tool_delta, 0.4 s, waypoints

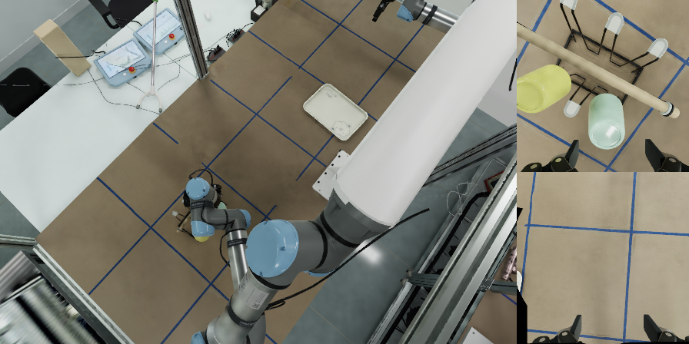R 612 1211 1210, -6 100 1, 58 3 81, 88. L -171 1280 240, 12 99 -1, 11 -1 99, 88. Camera 1463, 0 96 29, 100 0 0

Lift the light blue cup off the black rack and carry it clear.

L508495535501499499500
